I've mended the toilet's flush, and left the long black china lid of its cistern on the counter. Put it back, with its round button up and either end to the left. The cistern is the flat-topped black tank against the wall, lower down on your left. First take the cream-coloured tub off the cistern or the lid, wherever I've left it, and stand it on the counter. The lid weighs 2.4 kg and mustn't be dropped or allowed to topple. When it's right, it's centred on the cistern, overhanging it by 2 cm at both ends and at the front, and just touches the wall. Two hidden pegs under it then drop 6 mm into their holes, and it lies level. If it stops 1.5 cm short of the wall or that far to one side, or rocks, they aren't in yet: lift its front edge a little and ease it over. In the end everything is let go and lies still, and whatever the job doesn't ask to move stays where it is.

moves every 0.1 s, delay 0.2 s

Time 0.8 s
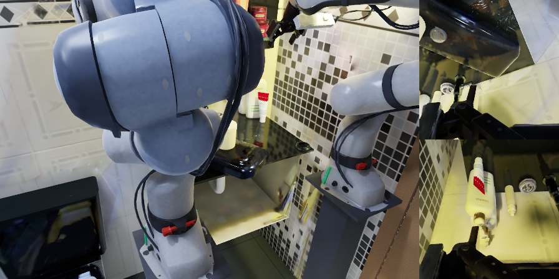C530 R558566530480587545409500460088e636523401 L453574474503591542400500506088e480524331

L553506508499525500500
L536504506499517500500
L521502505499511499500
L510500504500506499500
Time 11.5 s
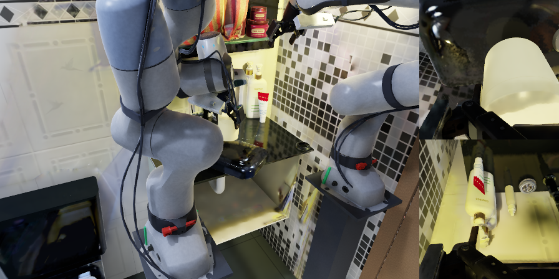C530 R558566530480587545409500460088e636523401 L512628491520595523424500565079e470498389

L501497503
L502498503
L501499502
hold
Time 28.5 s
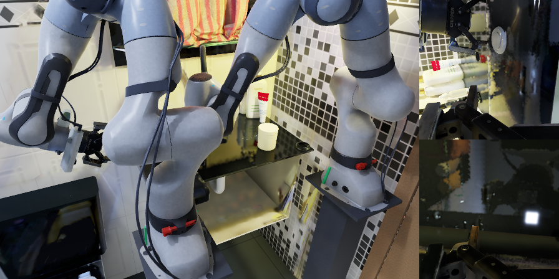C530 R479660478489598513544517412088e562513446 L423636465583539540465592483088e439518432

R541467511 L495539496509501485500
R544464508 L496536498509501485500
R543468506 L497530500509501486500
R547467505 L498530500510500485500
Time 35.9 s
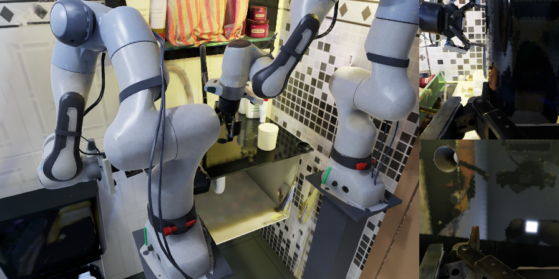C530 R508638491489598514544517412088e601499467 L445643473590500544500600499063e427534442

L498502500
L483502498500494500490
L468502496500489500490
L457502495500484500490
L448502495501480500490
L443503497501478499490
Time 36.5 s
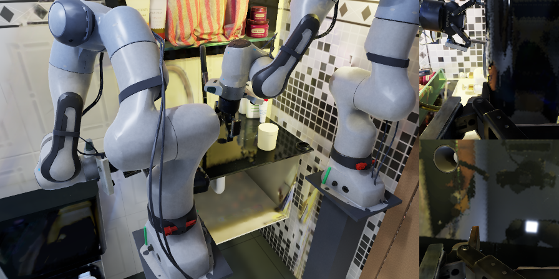C530 R508638491489598514544517412088e601499467 L441643471588501548500600499063e425534440

L445504500501478499490
L446506501501478499490
L447508501501479499490
L450509501501480499490e479513485
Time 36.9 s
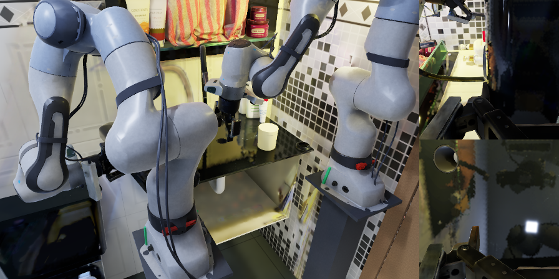C530 R508638491489598514544517412088e601499467 L426642468577501564499600499063e420534434

L448511499501480499490e478514485
L445511497501479499490
L447512497501480499490
L445512496501479499490
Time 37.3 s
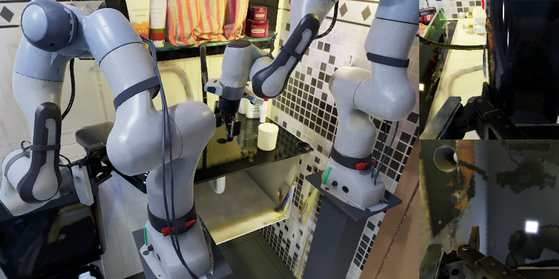C530 R508638491489598514544517412088e601499467 L413642466564501577500600499063e415535429

L445513495501479499490
L447513495501480499490
L446514493501480500490
L444514491501480500490
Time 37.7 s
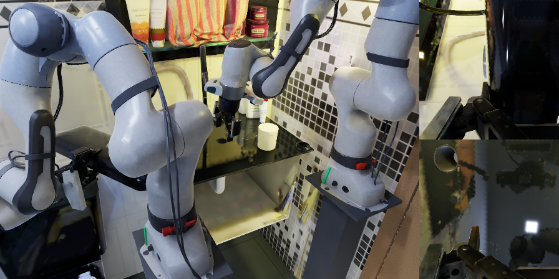C530 R508638491489598514544517412088e601499467 L400644464548501588500600499063e411536424

L447514491501480500490e484514485
L445515489501480500490e484514484
L443515489501479500490
L445516490500479500490
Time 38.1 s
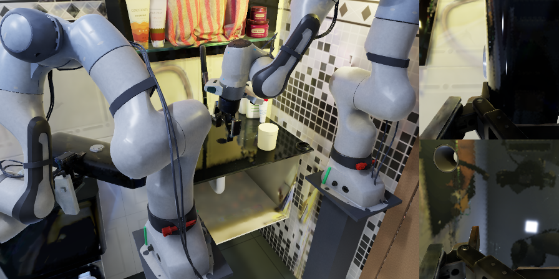C530 R508638491489598514544517412088e601499467 L387645461532500595501600500063e407538420

L444519492500478500490
L444523494499478501490
L448524496499480501490
L448529498499480501490
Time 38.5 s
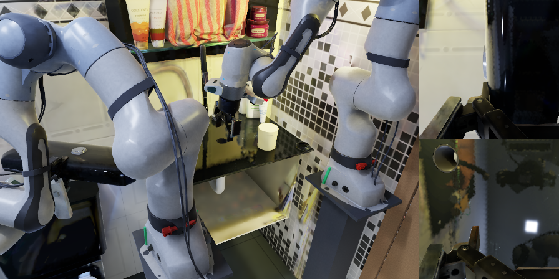C530 R508638491489598514544517412088e602499467 L374647457513499599501600501063e405540416

L447533499499480500490
L450533500499482500490
L450537502498482500490
L450540503498483500490
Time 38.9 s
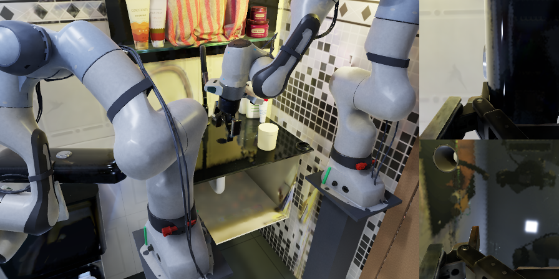C530 R508638491489598514544517412088e602499467 L362652457496499600501600501063e402543414

L452540504499483501490e486529495
L452543506499483501490e485532495
L453546507499483500490
L453547507499482500490
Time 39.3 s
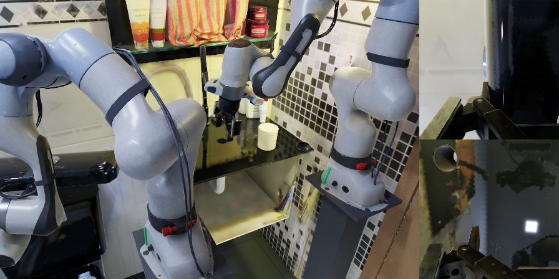C530 R508638491489598514544517412088e602499467 L351659458482499598501600501063e399549414

L453549508499482500490
L454550508499482500490
L456551509499483500490
L466556509499487500490
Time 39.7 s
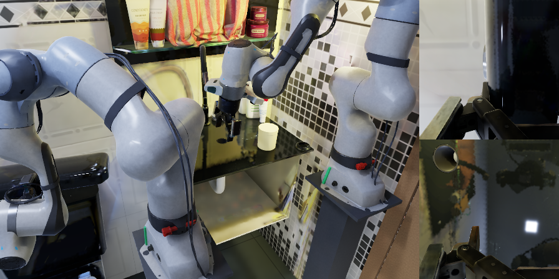C530 R508638491489598514544517412088e602499467 L339668461468499595500600501063e397556413

L475561508499490500490
L484555505499493499490
L489556504498494499490
L491556504498495499490
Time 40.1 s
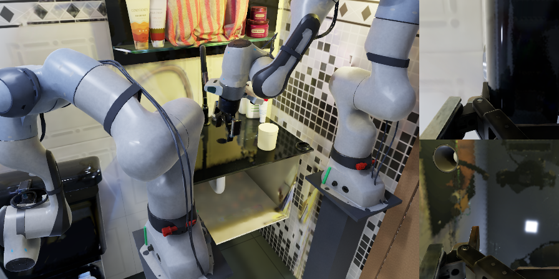C530 R508638491489598514544517412088e602499467 L332678464462498592500600502063e395565414

L491553503499495500490
L492551502500495500490
L493547501501494501490
L494545499501494500490
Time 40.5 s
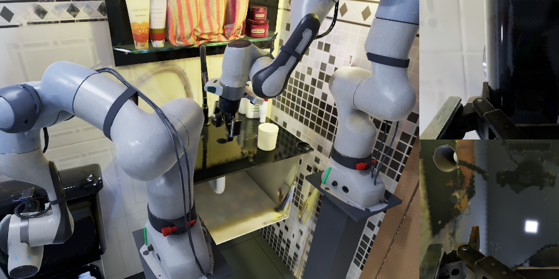C530 R508638491489598514544517412088e602499467 L332688465462499593500600501063e394575414

L495537499501494500490
L496534498501494500490
L497531499501494500490
L497529499501494500490
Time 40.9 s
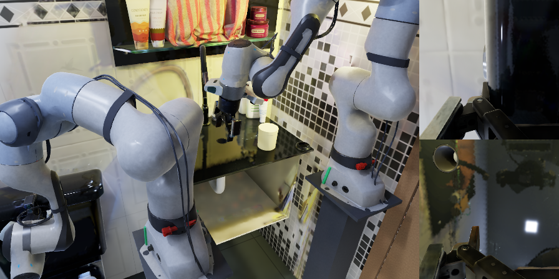C530 R508638491489598514544517412088e602499467 L331694465463498593499600502063e393582413

L498530499501494500490e500527491
L499530499501494500490e500528490
L500532499501494500490
L501533499500494500490
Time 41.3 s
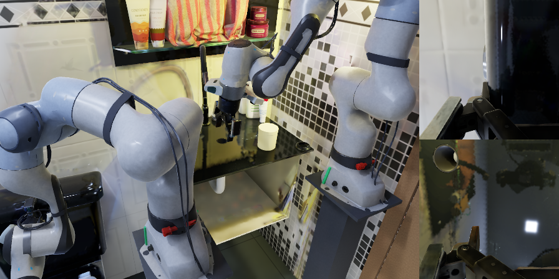C530 R508638491489598514544517412088e602499467 L330696466462497593499600503063e393585412

L502531500500495500490
L503528501499495500490
L504526501499495500490
L504524501499495500490
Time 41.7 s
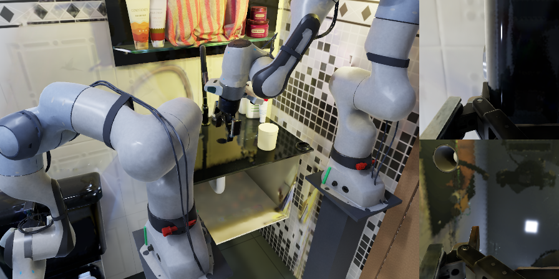C530 R508638491489598514544517412088e602499467 L329698465461496592499600504063e393588411

L504523501499495500490
L504523501499495500490
L503522500499496500490
L503520499498496499490
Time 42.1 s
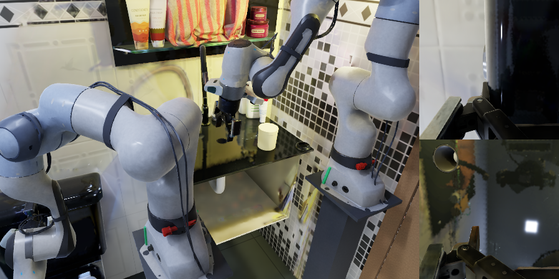C530 R508638491489598514544517412088e602499467 L329699466461495592498600505063e393589411

L503518498497498499490
L502517498496499499490
L502516498496500498490
L502515498495500498490
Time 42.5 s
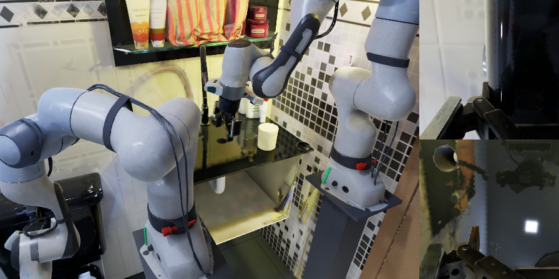C530 R508638491489598514544517412088e602499467 L329700466458492590497600507063e393591410

L502515499495500498490
L502515499495500498490
L502515499495500498490
L502515499495500498525
L502515499495500498525
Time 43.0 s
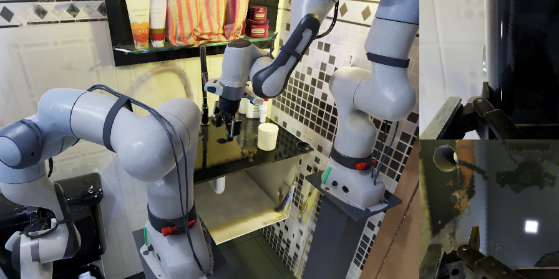C530 R508638491489598514544517412088e602499467 L329701466458492590497600508063e393592410

L502515499495500498525
L503515498495500498520
L509519496494501497507
L512521495494501496500
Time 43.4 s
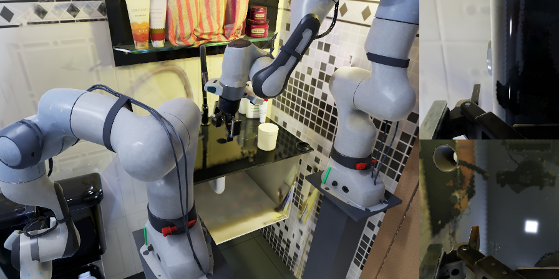C530 R508638491489598514544517412088e602499467 L327699467457490590496600509088e393592410

L512518496495502497500
L511513498497502498500
L509508500498502499500
L506504502
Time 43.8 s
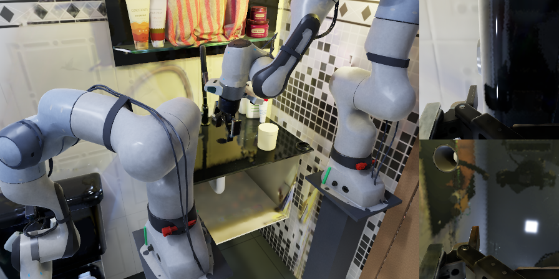C530 R508638491489598514544517412088e602499467 L328703465456495590498600505088e393592410

L504501504
L502499504
L503498501497502499500
L504497499495502498500
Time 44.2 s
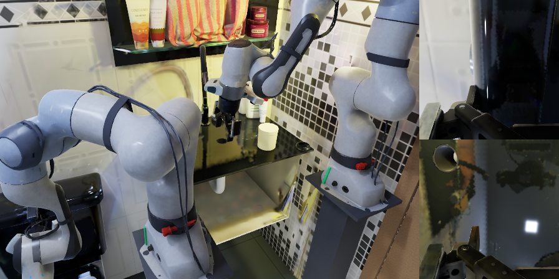C530 R508638491489598514544517412088e602499467 L329705464456496590499600504088e393592410

L505496496493502497500
L506495493491501495500
L506495494492500495500
L507493492492500495500
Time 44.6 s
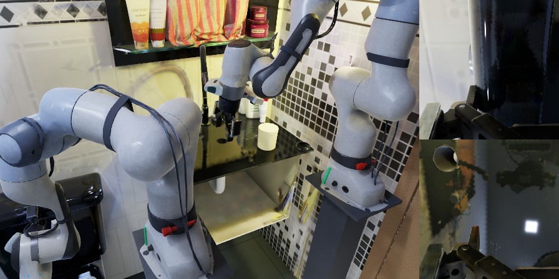C530 R508638491489598514544517412088e602499467 L330705464458500591499600499088e393590411

L507492491493500495500
L506491491494500495500
L505490490493499495500
L504489490493499495500
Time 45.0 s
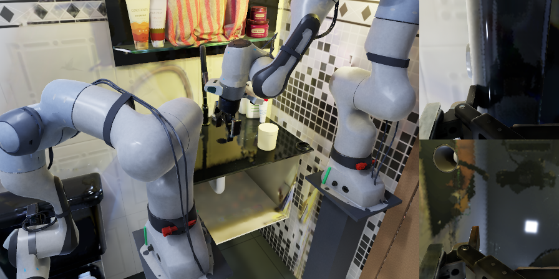C530 R508638491489598514544517412088e602499467 L331705462458509590503600491088e393585413

L504489491494499495500
L503489494496500496500
L502490497498500497500
L502492498
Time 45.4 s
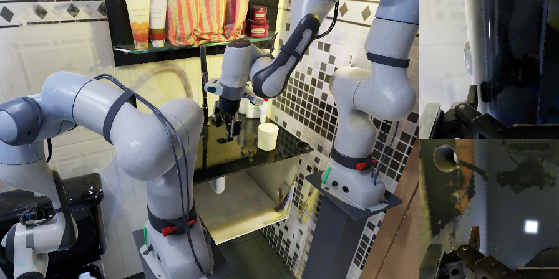C530 R508638491489598514544517412088e602499467 L332704460458516589505599485088e393580414

L501494498
L501494498
L500494498
L499494499
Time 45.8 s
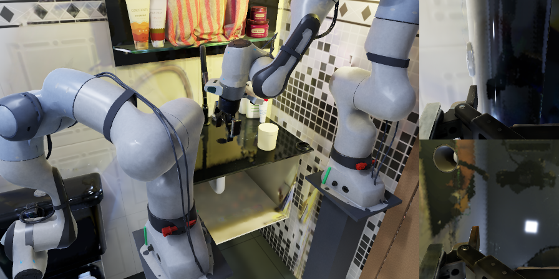C530 R508638491489598514544517412088e602499467 L333704460458517589506598484088e394578415

L498496499
L499498500
hold
hold
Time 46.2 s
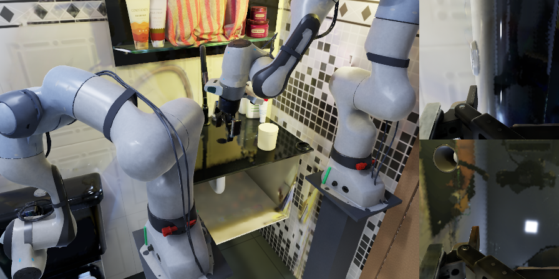C530 R508638491489598514544517412088e602499467 L332702459459518589507598484088e394576415

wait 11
L499501499
L499501499
L499501499
hold
hold
hold
hold
L498501503
L497500505
L498500504
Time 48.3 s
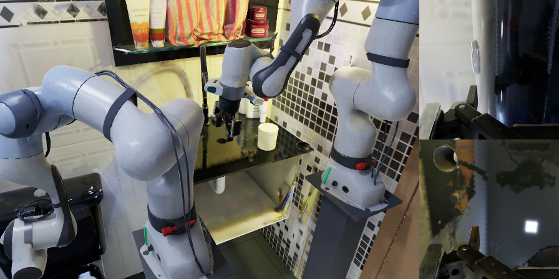C530 R508638491489598514544517412088e602499467 L332702459458518589508598484088e394576415

L498501503
hold
hold
L500501500500500500460
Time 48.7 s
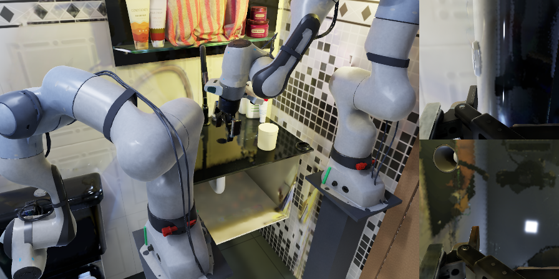C530 R508638491489598514544517412088e602499467 L332702460458517589507599485088e394576415

L500501500500500500460
L499501500500500500460
L499500500500500500460
L500502500499499499460
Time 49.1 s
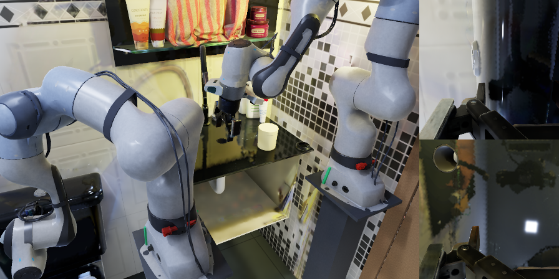C530 R508638491489598514544517412088e602499467 L332702460459516590507599485062e394577415

L500502500499499499460
L500502500499499499460
hold
hold
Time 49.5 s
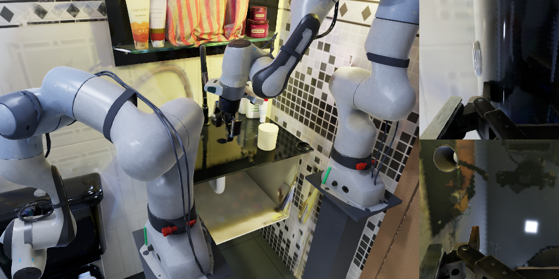C530 R508638491489598514544517412088e602499467 L332702460459516590507599485062e394576415

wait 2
L498490500498498499490
L496479500497497498490
L494470500496496498490
L494462500495495497490
L493457499496494498490
L492453499497494498490
L492456500500494499490
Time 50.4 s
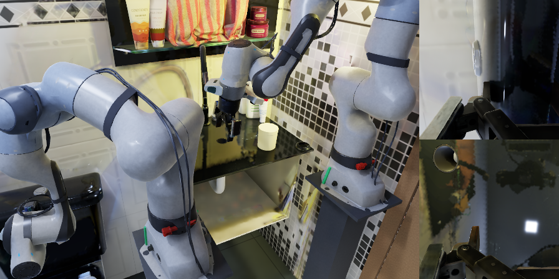C530 R508638491489598514544517412088e602499467 L331700461458522588509598480062e394572416

L492459501502494500490
L490461504505495501490
L488461508506495502490
L485461514506495502490
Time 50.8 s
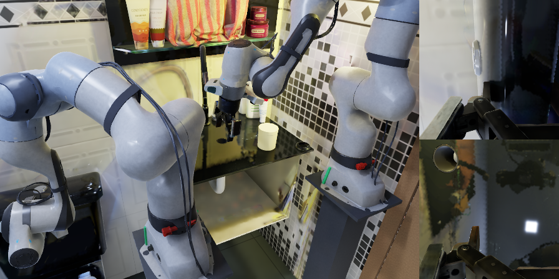C530 R508638491489598514544517412088e602499467 L331698461458528586512596475062e395566417

L482460520506495502490
L480459525506495502490
L478459529506496502490
L478459528507497502490
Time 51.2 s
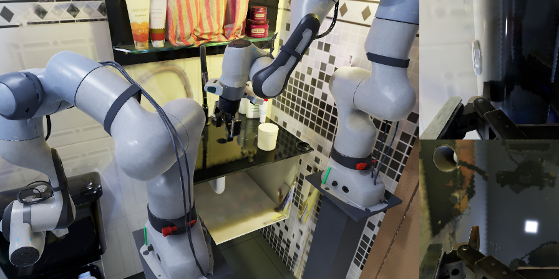C530 R508638491489598514544517412088e602499467 L331698462457528586512596474062e396566418

L478459528507497503490
L478460528507498503490
L479460527507498504490
L481460525507498504490
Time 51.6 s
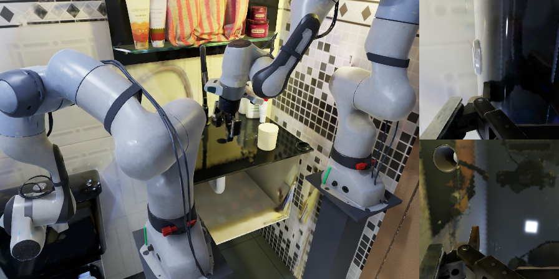C530 R508638491489598514544517412088e602499467 L329697466456530585513596474062e397565419

L482461523508498504490
L482461521508498504490
L481461520507498504490
L481461520507498504490
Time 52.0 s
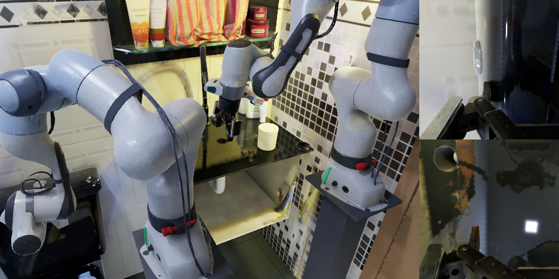C530 R508638491489598514544517412088e602499467 L328697469456530585514596474062e397565420

L481461520507498504490
L481461520507498504490
L481461520507498504490
L481461520507498504490
L481461520507498504490
L481461520507498504490
L481461520507498504490
L482467518508498505490
L484472516509498505490
L485477514509498505490
L486482513510498506490
L487486511510498506490
L488490510511498506490
L489493509510498506490
L489496509509498505490
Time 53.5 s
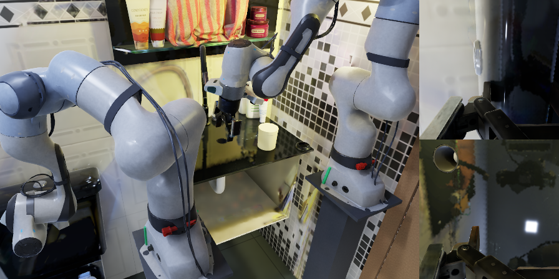C530 R508638491489598514544517412088e602499467 L328698468456527586513596477062e396567420

L490498508508498505490
L491501507507498504490
L492503506506498504490
L495507502506498504490
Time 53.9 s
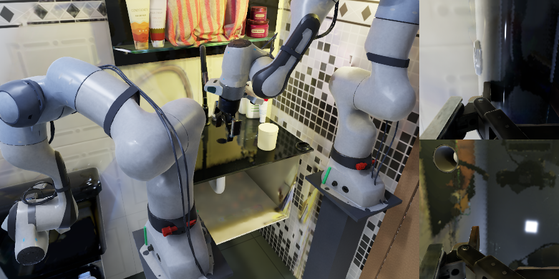C530 R508638491489598514544517412088e602499467 L328699469455521587510598481062e395572419

L494508500506498504490
L494508499505498503490
L490503499504498503490
L486504499502498502490
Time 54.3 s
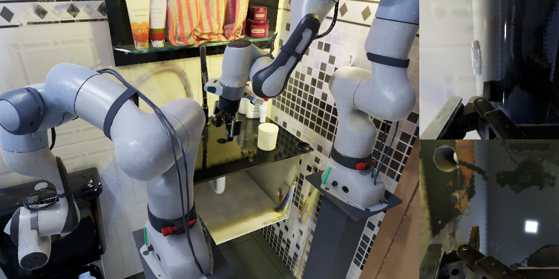C530 R508638491489598514544517412088e602499467 L329702469455517588509598485062e395576418

L483504498502498502490
L480504498502498502490
L478504498502498502490
L476505497502498502490
L473505497502498502490
L471505497502498502490
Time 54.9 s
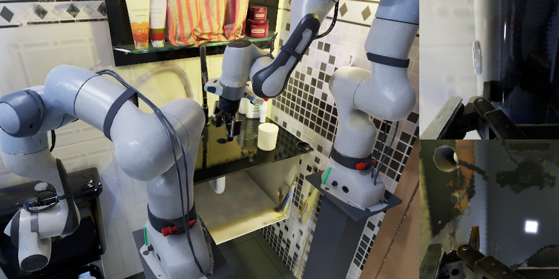C530 R508638491489598514544517412088e602499467 L329702469455516588509599486062e395577418

L471505496501497502490
L471505496501497502490
L471505496501497501490
L471505496501497501490
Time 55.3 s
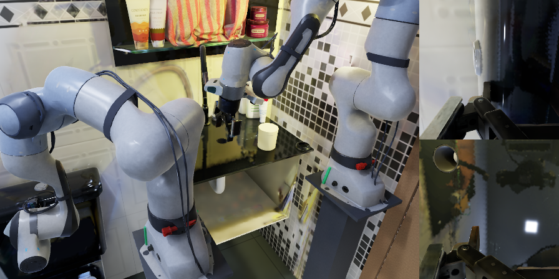C530 R508638491489598514544517412088e602499467 L329702469456515588508599487062e394577417

L471505496500496501490
L472505496500496501490
L472505496500496501490
L471505496500496501490
L485502498500498501490
L499500500500500500490
L499500500500500500527
L499500500500500500527
L499500500500500500527
L499499501500500500522
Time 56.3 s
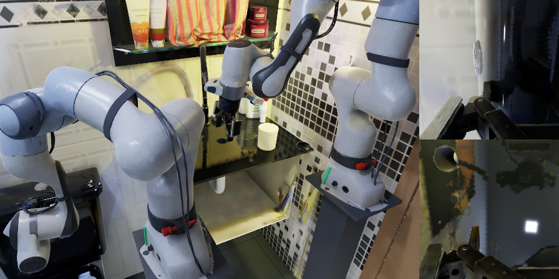C530 R508638491489598514544517412088e602499467 L329702469456515588508599487066e394578417

L499497501501500500509
L500497501
L500498501
L500498501
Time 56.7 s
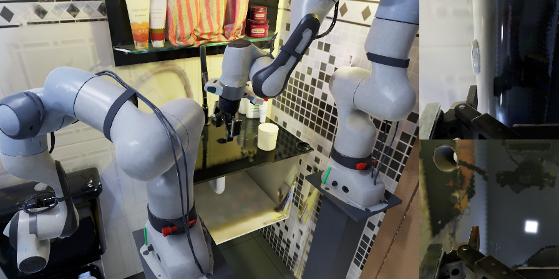C530 R508638491489598514544517412088e602499467 L328702468456516588508599486088e394578417

L500498501
L500498501
L501498501
hold
L503499493
L506499486499501501500
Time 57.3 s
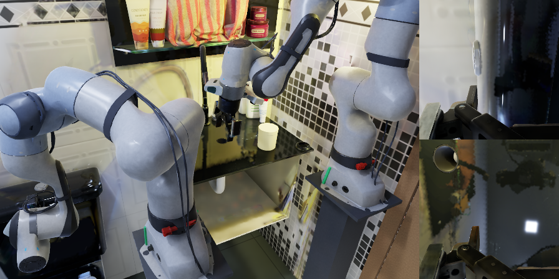C530 R508638491489598514544517412088e602499467 L328702469456516589508599487088e394578417

L512499475498502500500
L518498466497503500500
L523487464495503498500
L525474465492503496500
